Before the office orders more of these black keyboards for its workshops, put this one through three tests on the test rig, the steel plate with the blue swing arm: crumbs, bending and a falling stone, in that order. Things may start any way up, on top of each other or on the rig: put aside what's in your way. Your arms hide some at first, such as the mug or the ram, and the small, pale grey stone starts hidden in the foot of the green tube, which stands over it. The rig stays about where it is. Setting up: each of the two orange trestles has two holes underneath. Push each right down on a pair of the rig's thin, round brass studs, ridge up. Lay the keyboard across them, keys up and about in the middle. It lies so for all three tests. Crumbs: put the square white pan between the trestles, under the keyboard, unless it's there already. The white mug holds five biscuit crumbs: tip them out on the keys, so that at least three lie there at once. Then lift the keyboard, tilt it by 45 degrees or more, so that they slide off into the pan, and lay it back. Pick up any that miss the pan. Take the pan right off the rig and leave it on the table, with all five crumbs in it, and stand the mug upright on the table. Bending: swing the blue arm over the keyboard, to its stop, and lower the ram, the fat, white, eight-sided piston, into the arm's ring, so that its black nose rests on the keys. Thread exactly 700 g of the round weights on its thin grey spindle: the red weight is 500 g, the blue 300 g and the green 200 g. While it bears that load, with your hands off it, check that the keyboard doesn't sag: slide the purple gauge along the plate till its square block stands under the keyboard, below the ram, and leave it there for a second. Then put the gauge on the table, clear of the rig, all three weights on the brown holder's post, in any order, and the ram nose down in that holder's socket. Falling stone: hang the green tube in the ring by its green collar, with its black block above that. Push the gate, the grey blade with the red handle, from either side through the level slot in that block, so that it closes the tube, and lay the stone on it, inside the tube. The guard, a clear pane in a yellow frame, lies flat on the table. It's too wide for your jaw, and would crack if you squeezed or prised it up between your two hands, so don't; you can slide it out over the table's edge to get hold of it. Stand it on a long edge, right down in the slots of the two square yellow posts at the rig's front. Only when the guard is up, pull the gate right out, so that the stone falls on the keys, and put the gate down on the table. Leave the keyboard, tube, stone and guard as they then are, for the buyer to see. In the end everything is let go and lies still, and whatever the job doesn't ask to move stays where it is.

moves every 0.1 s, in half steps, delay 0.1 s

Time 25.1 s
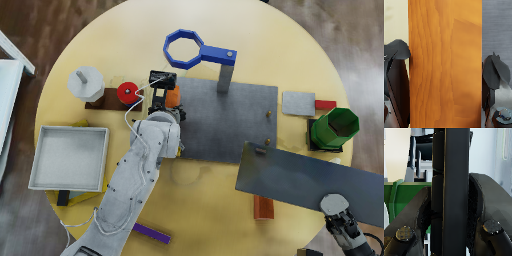C572 R580687269455501589500400501022e621631157 L487713336507577563599500489044e449668225

L502514498
L502516498
L502516498e492500505
L502514498e490500505
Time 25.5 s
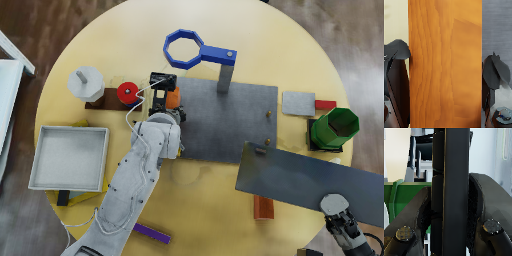C572 R580687269455501589500400501022e621631157 L487716336507577563599500490044e449668225

L502514500
L500516500
L502514500
L500500500
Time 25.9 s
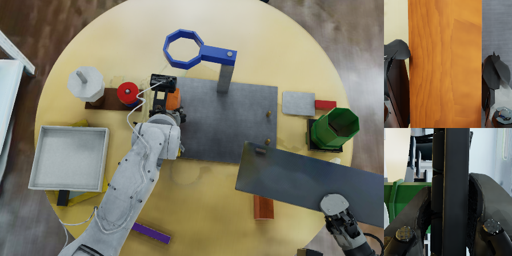C572 R580687269455501589500400501022e621631157 L487718337507577563599500489044e448668226

L500500500
hold
hold
hold
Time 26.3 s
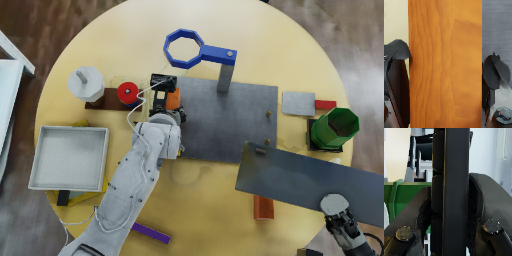C572 R580687269455501589500400501022e621631157 L487718337507577563599500489044e448668226

hold
R526500498 L500502500500500500525
R550500495 L500502500500500500525
R564502498e499494494 L500500500500500500522
R560502496e493504487 L500502498500500500505
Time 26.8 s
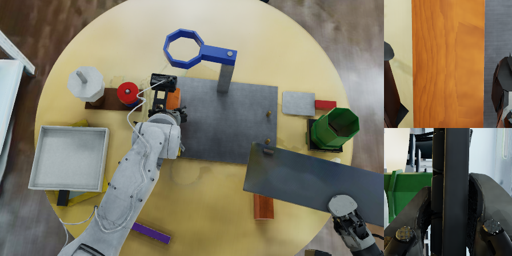C572 R587687268454501589500400501022e622629158 L487718337507577563599500489068e448668226

R564500498
R566500498
R560500498e491510491 L499472492
R554500499e485520485 L498442484
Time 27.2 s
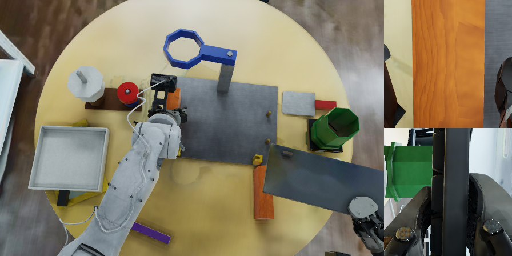C572 R599687267454502589499400502022e621630156 L487716336507578562599500489068e448668226

R544496502 L497440488
R544494502 L490446481500506502493
R544498500 L481444472498510504493
R544498502e487520495 L480444476500510504495
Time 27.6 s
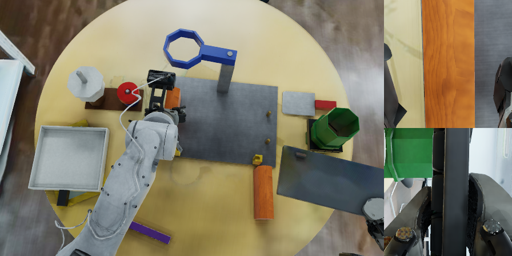C572 R607687267455501589500400501022e620632155 L485704332508578561599501486062e444669224

R546496502e485524493 L469460467499518506484
R554494501 L458472456497528508485
R545496504 L461482468497520506491
R520496504 L459488466497520508490
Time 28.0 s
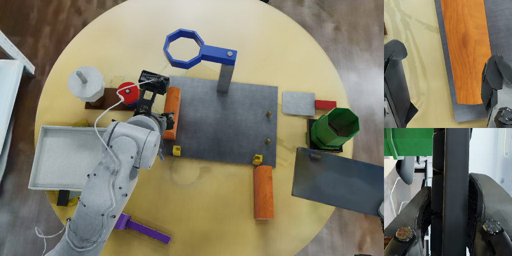C572 R616687266455501589500400501022e618635155 L479698325514580558596504471047e435670221

R504498502 L453492454495528509491
Re491512493 L459498470497518506494e441494488
Re489514493 L459502470497518508500e437490488
R504496504 L456506456497528510500
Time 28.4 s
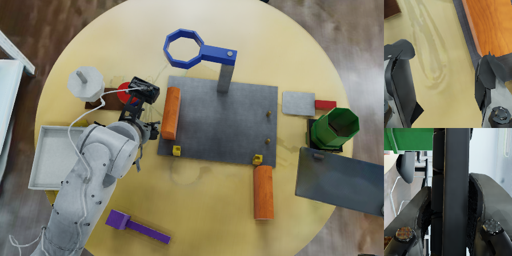C572 R616688266455501589500400501022e618636155 L473697318520583553589507455039e425669218

R504494504 L463506467497520508500
L461510468497518508500
L456510456495528509500e424474481
L461510468497518506500e429472491
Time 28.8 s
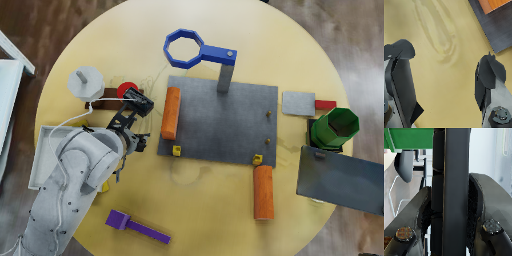C572 R617687267455501589500400501022e617636155 L466698311524585547581510442039e415667215

L457508470497518508500
Re491512495 L458510456495528511500
Re489512495 L461508470497520508500
L463508467497520506500e435458490
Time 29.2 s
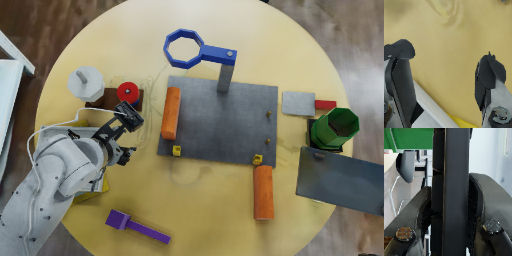C572 R617687266455501589500400501022e617637154 L458700303526588541569513429039e402661212

L456510456495528509500e420442488
L457512468497520510500
L463510465497520508500
L456510456495528509500
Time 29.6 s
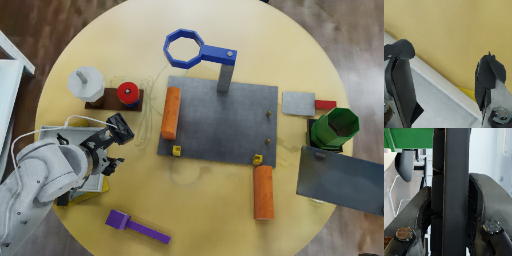C572 R617687267455501589500400501022e616638154 L451702296528590534555513417039e390652210

L463508467495518509500e453452492
L461510468495518509500e455446494
L455512454495530511500
L463510465497520508500
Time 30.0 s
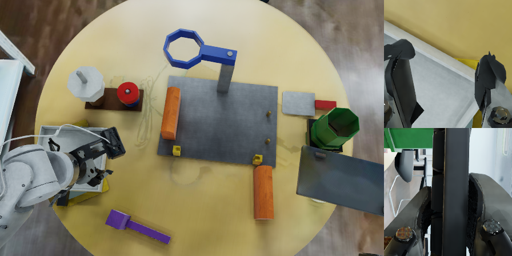C572 R617687267455501589500400501022e616638154 L444703289528592527541513410039e382644208

L467508469497518506500
L467508467497522506500
L461510468495520509500
L476506480496510504500
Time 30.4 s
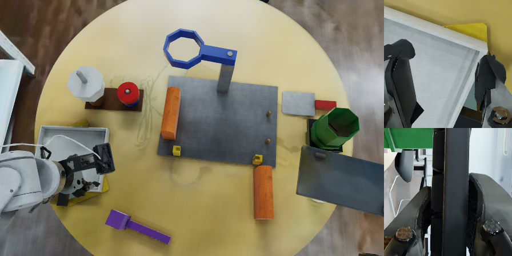C572 R617687267455501589500400501022e616638154 L437705282528594520526513404039e377636205

L480504484498508504500e482462504
L480504482498510504500e478456506
Re494508497 L480506482499512506500
Re494508497 L485506485498510504500
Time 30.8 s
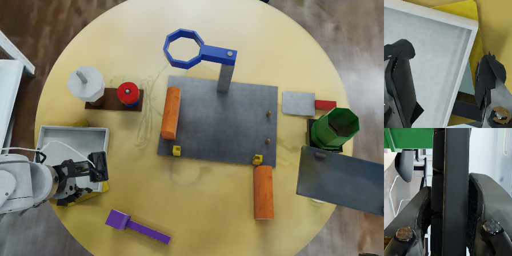C572 R617687267455501589500400501022e616638154 L433706279526595517519512403039e374629205

L489502487498508502500
L487502489498506502500e485460513
L487502489498506502500e484454518
L485504487498506504500
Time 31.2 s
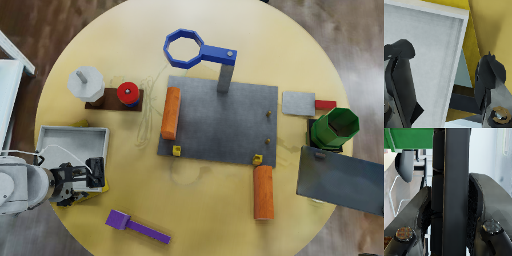C572 R617687267455501589500400501022e615639154 L431706277526596514513511401039e372624206

L489506489498504504500
L496502496
Le497486508
Le497486508
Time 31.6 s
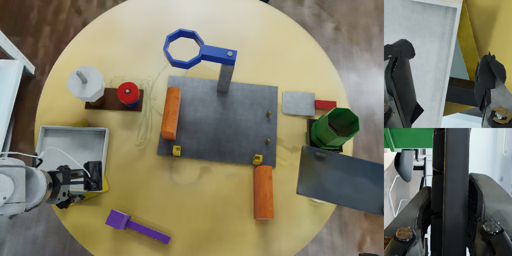C572 R617687267455501589500400501022e615639154 L429707275525596513511510401039e371621206

hold
hold
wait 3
L494530503
L488556503
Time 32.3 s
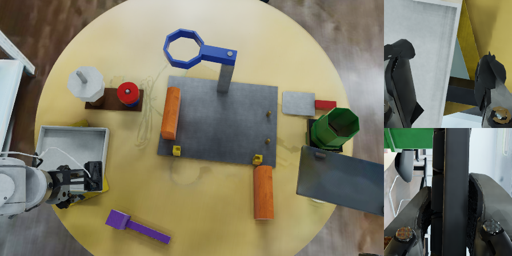C572 R617687267455501589500400501022e615639154 L429709276524596514511511401039e371621207

L490554499
L492544501500500498500e505512508
L492538501e503504512
L488536499
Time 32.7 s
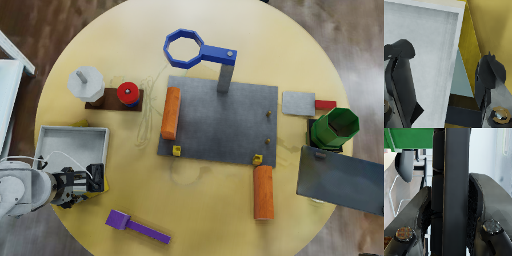C572 R617687267455501589500400501022e615639154 L427718276525596513510511401039e372626207

L494526501
L498522500
L496518500e501498512
L496518498e499494514
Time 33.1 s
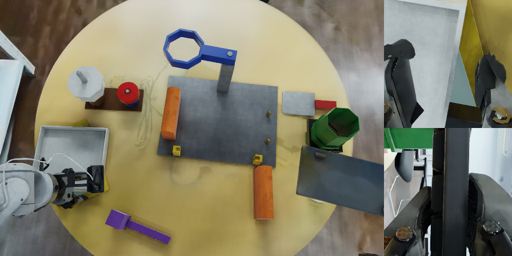C572 R617687267455501589500400501022e615639154 L427723276526596513511511401039e373628208

L494516501
L494516501
L496516500
L498512498
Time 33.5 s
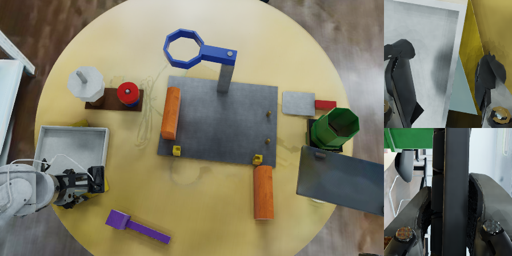C572 R617687267455501589500400501022e615639154 L426725276525596514511511401039e373627209

L500506498498502500462e499494510
L500502500498502500462e497492510
L496500502500500502475
L496500500500500502494
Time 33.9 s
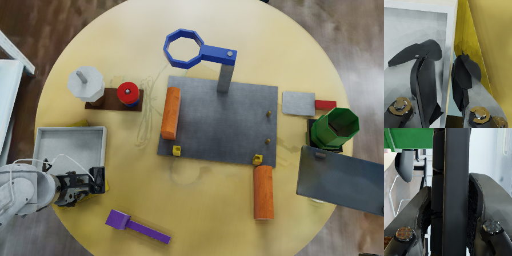C572 R617687267455501589500400501022e615639154 L426727276525596512510510401006e373627210

hold
hold
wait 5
L500470500
L500440500
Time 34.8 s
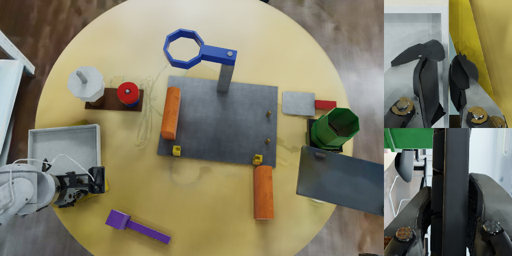C572 R617687267455501589500400501022e615639154 L425726276525596512510510401004e373626210

L523426510
L546430514
L568450518500504496498
L573466525502506496498
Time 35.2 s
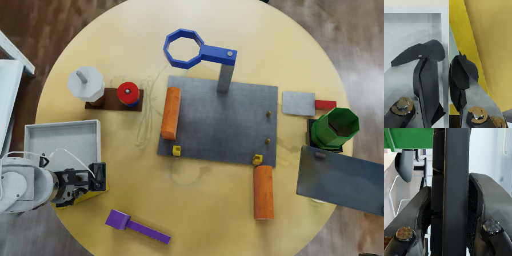C572 R617687267455501589500400501022e615639154 L430714277523597511509509401004e372622212

L580476520
L580474520500504496498
L580474520e532548543
L581474522500504498498e535540547
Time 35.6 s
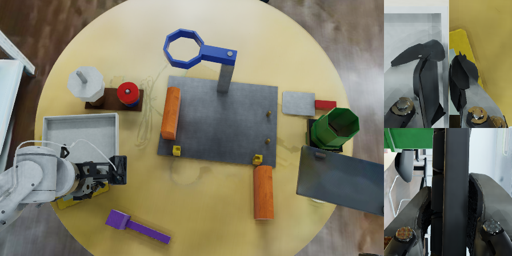C572 R617687267455501589500400501022e615639154 L446709280524597509506508400004e378634218

L578476521
L580474520500504496498
L578476521500504496498
L576476521500504496498e538512561
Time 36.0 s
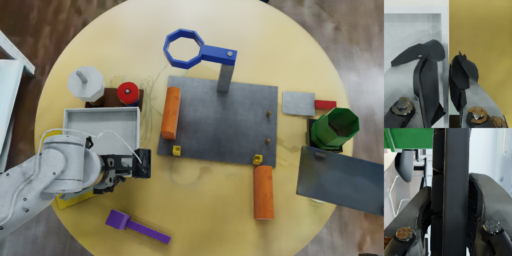C572 R617687267455501589500400501022e615639154 L458705283524597508504507400004e385641226

L578476519498504496498e537500567
L574474521500506500498
L576474521
L580476516500504496498
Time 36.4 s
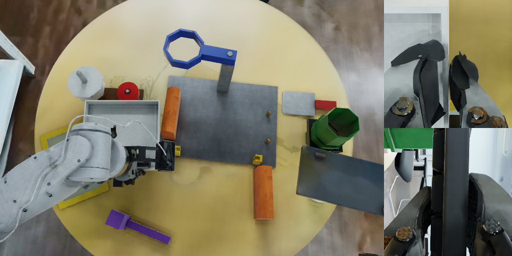C572 R617687267455501589500400501022e615639154 L472701287524597506501506400004e393643237

L578478517498504496498e546486562
L576476517e545476568
L570474521500504500498
L574476517498506500498
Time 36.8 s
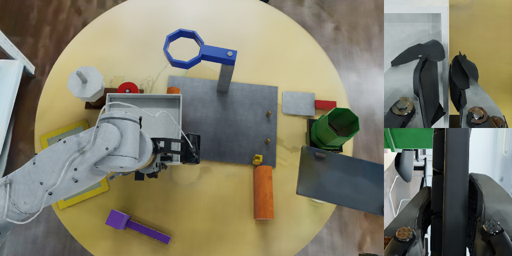C572 R617687267455501589500400501022e615639154 L486697290525597504499505400004e403642248

L578478517e557480553
L578478517498504498498e555468555
L574478519
L576490519500504498498
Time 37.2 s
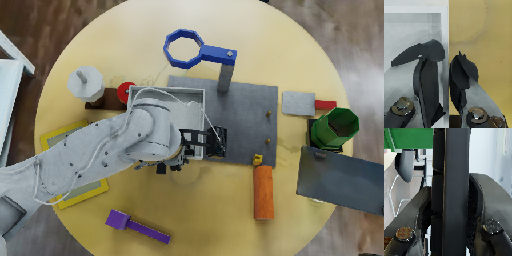C572 R617687267455501589500400501022e615639154 L500693293525597502496503400004e414639258

L578500515498504498498
L576506515498504498498e564468536
L574516515498504498498e560462534
L564528518500504502498
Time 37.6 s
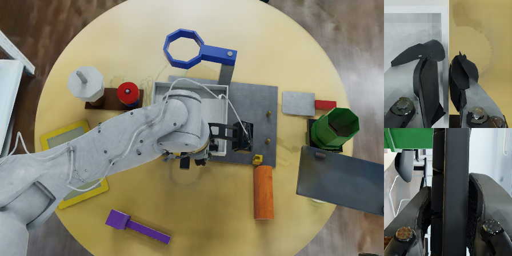C572 R617687267455501589500400501022e615639154 L515694296526597500494502400004e427637264

L564536514
L563540510498504498498
L555538509e559486506
L543534508498502500498e551484507
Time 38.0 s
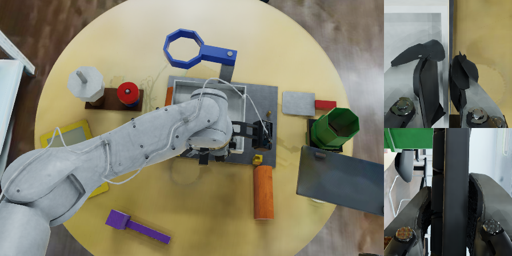C572 R617687267455501589500400501022e615639154 L528703299526597498491501400004e441635266

L533526509
L524516504
L518516500
L514518501
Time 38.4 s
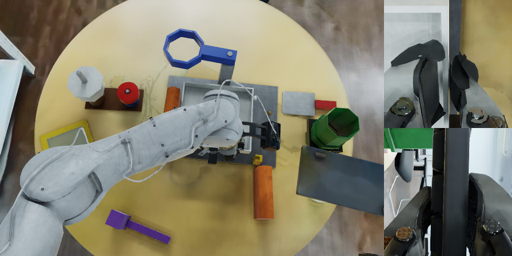C572 R617687267455501589500400501022e615639154 L532707301525597499491501400004e448634266

L514518499
L512516497
L512514497
L512514497498502498498
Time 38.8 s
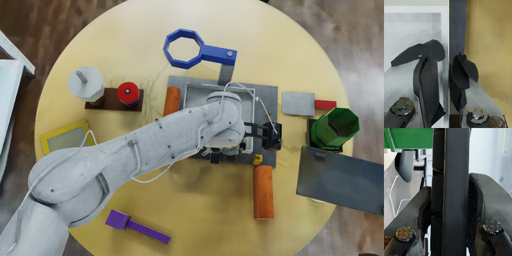C572 R617687267455501589500400501022e615639154 L534710301525597499491501400004e450634266

L512512497
L512512497
L510506495
L508502495
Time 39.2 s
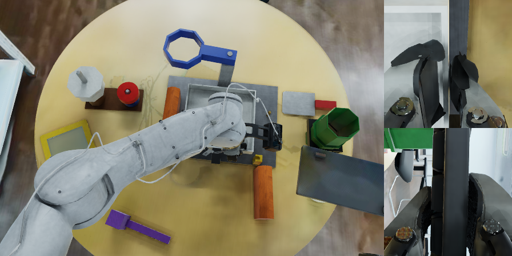C572 R617687267455501589500400501022e615639154 L535713301525597498490500400004e452635265

L506500495
L506498495
L506498495
L506500495
L504500498
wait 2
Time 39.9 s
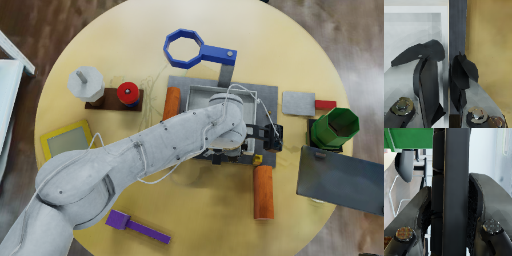C572 R617687267455501589500400501022e615639154 L535713301525597498490500401004e452635265

hold
L502508498
L504514496
L500528496
L498536498
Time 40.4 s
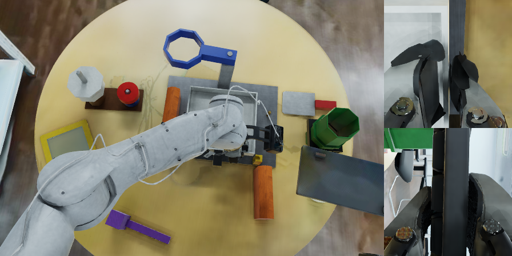C572 R617687267455501589500400501022e615639154 L536714301526596497490500401004e453635264

L496538498
L498532498
L500524500
L498514500
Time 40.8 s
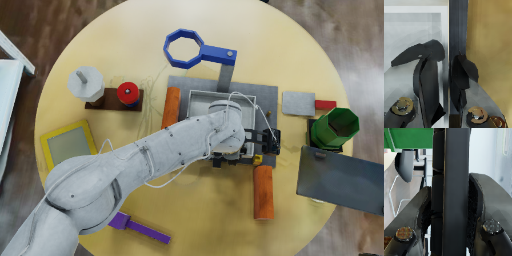C572 R617687267455501589500400501022e615639154 L536721300526597497490500401004e455637263

L498512500
L498514500
L498516498
L498516498
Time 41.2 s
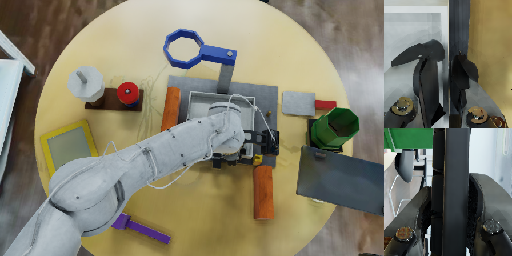C572 R617687267455501589500400501022e615639154 L536723300526597497490500400004e457638262

L498516500
L498512500
L498506500
L498504498
